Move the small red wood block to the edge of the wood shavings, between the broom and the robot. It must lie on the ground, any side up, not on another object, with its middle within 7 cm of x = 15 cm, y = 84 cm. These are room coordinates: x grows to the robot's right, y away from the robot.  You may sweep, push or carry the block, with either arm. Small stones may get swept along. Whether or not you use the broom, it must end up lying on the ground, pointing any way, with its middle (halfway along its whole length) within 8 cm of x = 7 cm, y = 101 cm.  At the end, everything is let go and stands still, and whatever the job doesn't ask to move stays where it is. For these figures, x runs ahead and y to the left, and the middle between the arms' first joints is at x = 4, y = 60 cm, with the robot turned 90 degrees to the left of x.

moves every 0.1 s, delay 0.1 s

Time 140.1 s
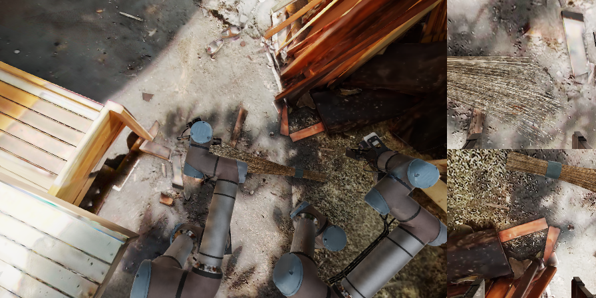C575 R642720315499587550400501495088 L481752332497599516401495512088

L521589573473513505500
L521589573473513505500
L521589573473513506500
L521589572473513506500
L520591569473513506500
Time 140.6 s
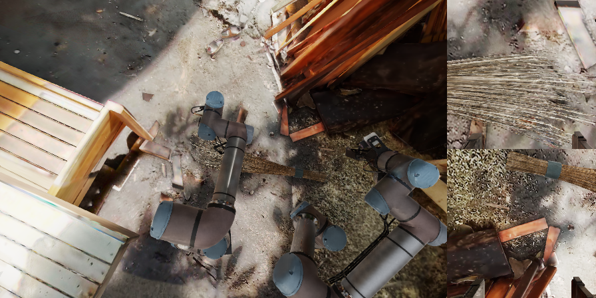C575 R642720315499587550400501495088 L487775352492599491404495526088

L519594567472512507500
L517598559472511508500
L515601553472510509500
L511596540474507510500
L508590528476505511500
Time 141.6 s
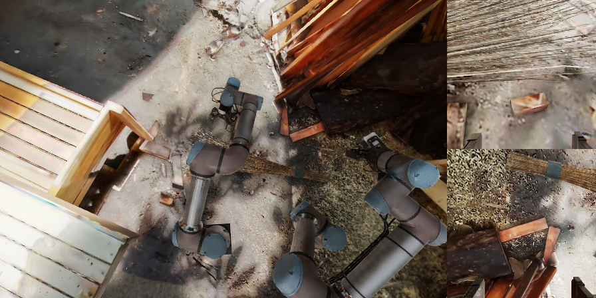C575 R642720315499587550400501495088 L495826379472580447410497543088

L500506500
L500504500
L500502500
hold
hold
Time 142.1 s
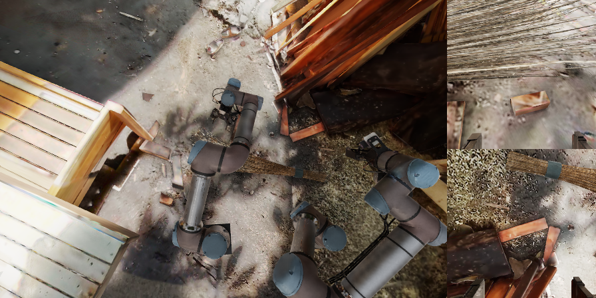C575 R642720315499587550400501495088 L495828379471579446410497543088

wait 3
L498502498500498500500
L495505496500496500500
L488512489501490500500
L480519483501484500500
L474525476501480500500
L470529472502477500500
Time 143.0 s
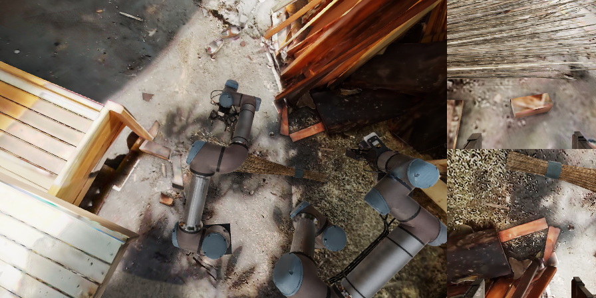C575 R642720315499587550400501495088 L492831377475579444407497537088

L474532469501481500500
L478532467501485500500
L484529470501491500500
L488526473501495500500
L492521477
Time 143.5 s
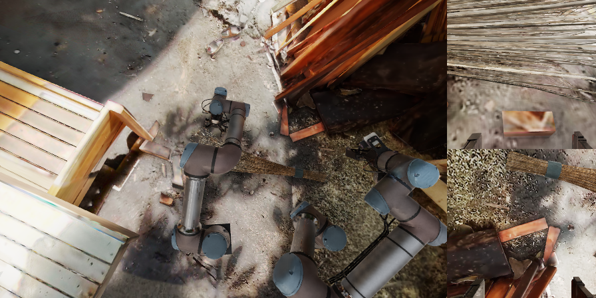C575 R642720315499587550400501495088 L485841368485579441402496520088

L494517481
L496511487500499500460
L497507491500499500460
L498503495500499500460
L499500498
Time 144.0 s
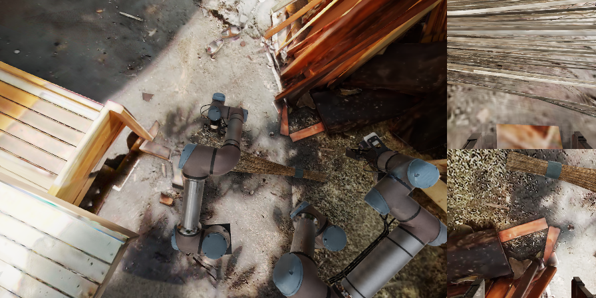C575 R642720315499587550400501495088 L484846363485579441402496519080

L499499499500500500460
L499499500500500500460
L500493501500500500460
L501488502500500500460
L508477511
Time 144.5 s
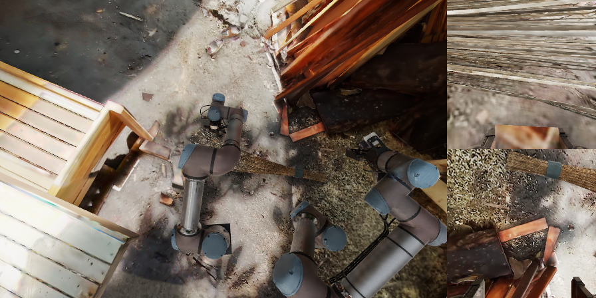C575 R642720315499587550400501495088 L484846362486579441402496518060

L515468521
L522462530
L528459537
L525466532
L522473527
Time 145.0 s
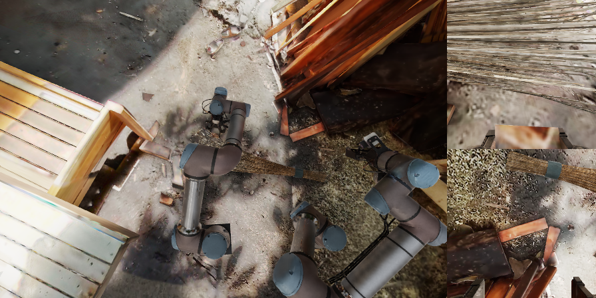C575 R642720315499587550400501495088 L487838368486579441402496518060

L515483518
L510490511
L506496506
L503499503
L502501501
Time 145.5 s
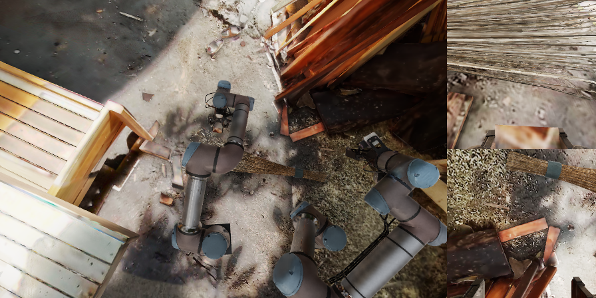C575 R642720315499587550400501495088 L492831374486579441402496518060

L502501500
L501501500
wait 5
L504496501501499499490
L507491502502498499490
L519478504504496498490
L529464506506494498490
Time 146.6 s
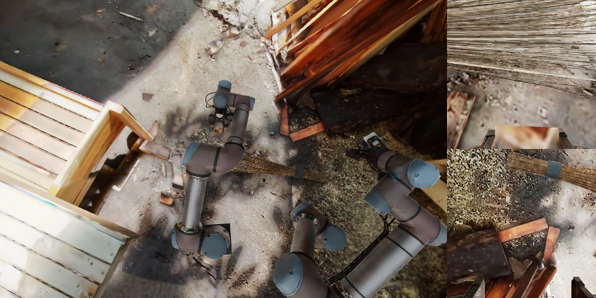C575 R642720315499587550400501495088 L493831375486580441402496518060

L545449501508489497490
L558438496509484497490
L570435482509479497490
L577436469508475497490
L579445451506471498490
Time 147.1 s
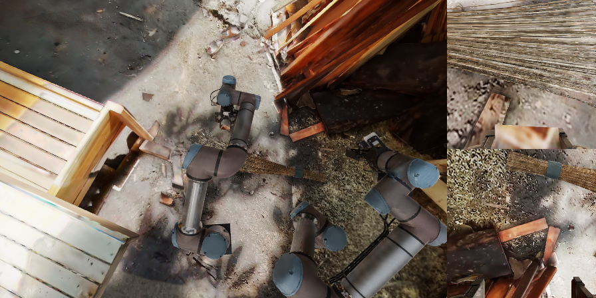C575 R642720315499587550400501495088 L507817374496584446400498505060

L579454438503468498490
L576467425500466498490
L572477416498465499490
L569484410497464499490
L566489406496463499490
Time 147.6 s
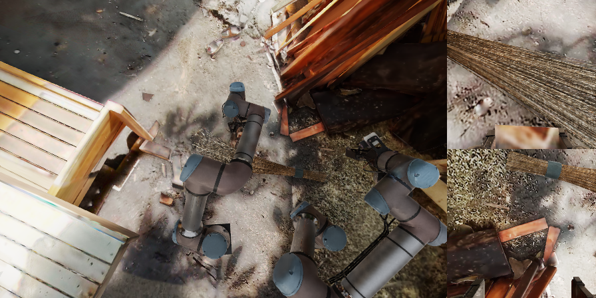C575 R642720315499587550400501495088 L531804355514586450404500472060

L565491405495463499490
L564492404495463499490
L564493403494463499490
L563493403494463499490
L563493403494463498490
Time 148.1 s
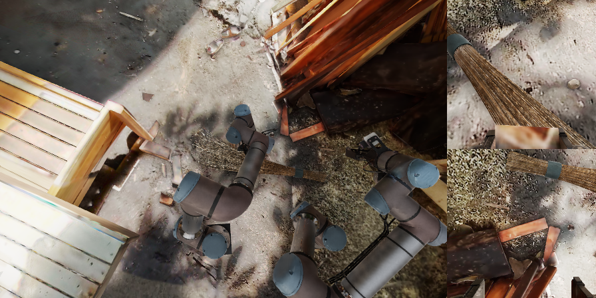C575 R642720315499587550400501495088 L551802327533583456422498437060

L563493403494463498490
L562494403494464498490
L562495403494464498490
L561505405494465498490
L560514406495466498490
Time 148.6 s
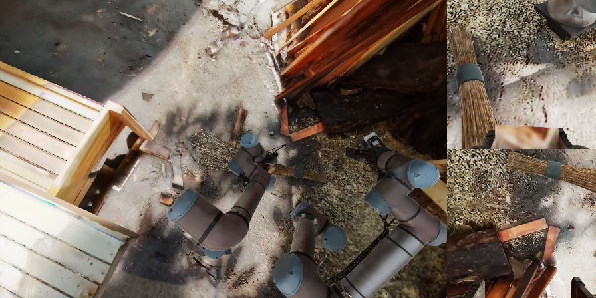C575 R642720315499587550400501495088 L571801299549581468452494413060

L551538419495471498490
L543557431496475498490
L528577452497483499490
L516591469498489499490
L507589482499494499490
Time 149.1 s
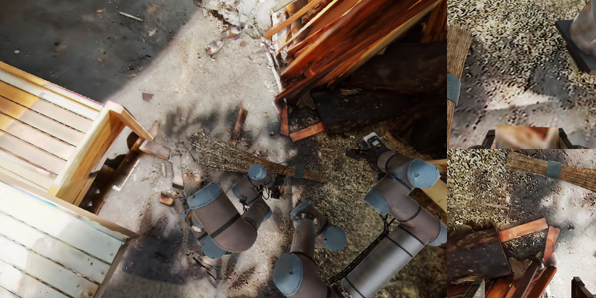C575 R642720315499587550400501495088 L586814276558579480478491403060

L502585490
L500569495
L499556497
L499542499
L499532500
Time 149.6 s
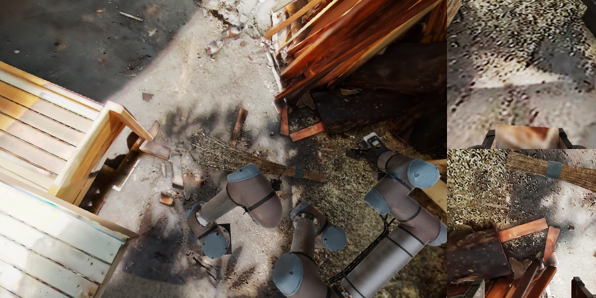C575 R642720315499587550400501495088 L587838273559579481482490402060

L499521500
L500513500
L500507500
L500503500
hold
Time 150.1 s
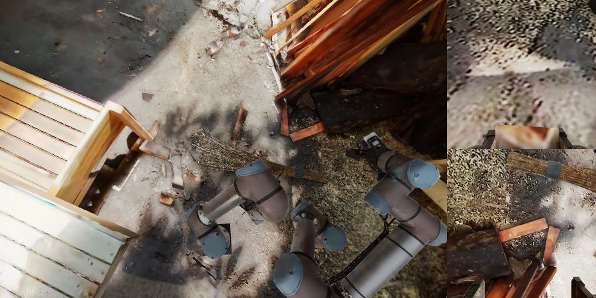C575 R642720315499587550400501495088 L587844273559579481482490402060

hold
hold
hold
L500499500500500500528
L500499500500500500528
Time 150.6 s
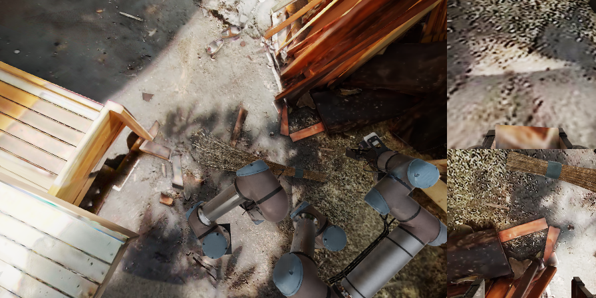C575 R642720315499587550400501495088 L587844273559579481482490402060

L498494501500500500528
L495490502500500500528
L488477504500500500522
L482466506500500500506
L473451509
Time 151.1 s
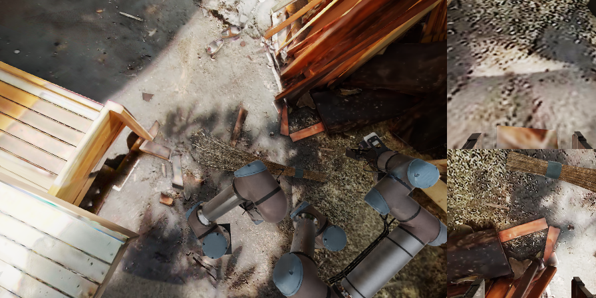C575 R642720315499587550400501495088 L586842273559579481482490402088

L466439511
L465436511
L465437510
L471449508
L477461506
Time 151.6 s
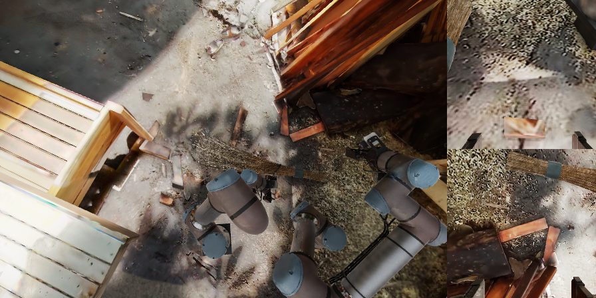C575 R642720315499587550400501495088 L577825276559579481482490402088

L485475504
L491485502
L495492501
L497496500
L498498500
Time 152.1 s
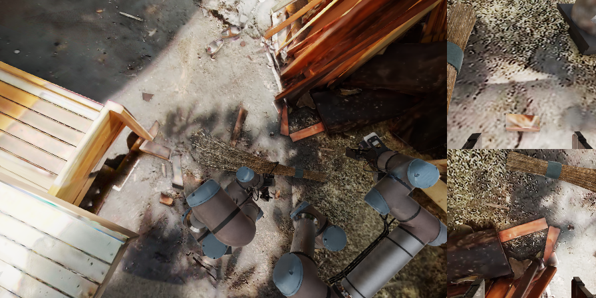C575 R642720315499587550400501495088 L573817278559579481482490402088

hold
hold
hold
hold
hold
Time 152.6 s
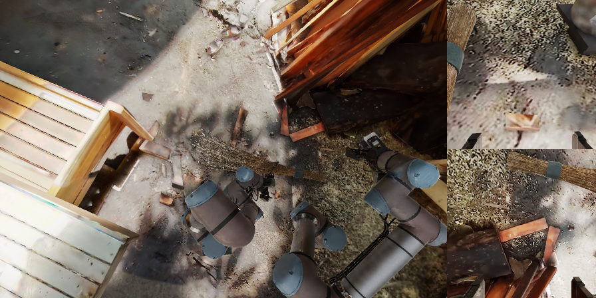C575 R642720315499587550400501495088 L573817278559579481482490402088

hold
hold
hold
hold
hold
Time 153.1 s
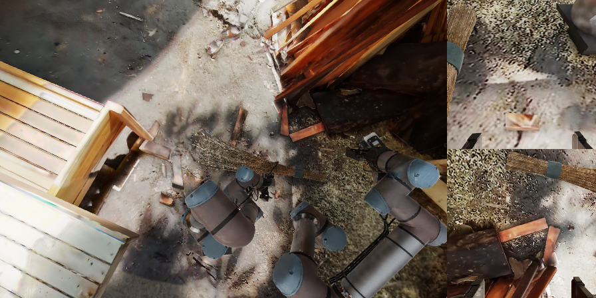C575 R642720315499587550400501495088 L573817278559579481482490402088

hold
hold
hold
hold
hold
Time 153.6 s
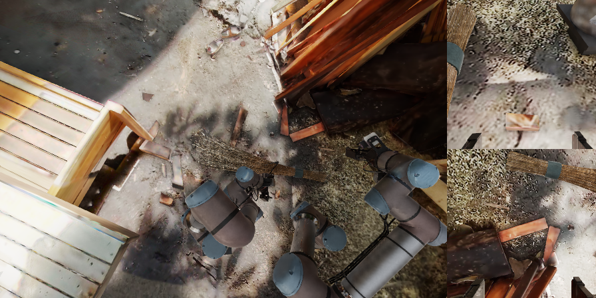C575 R642720315499587550400501495088 L573817278559579481482490402088

done
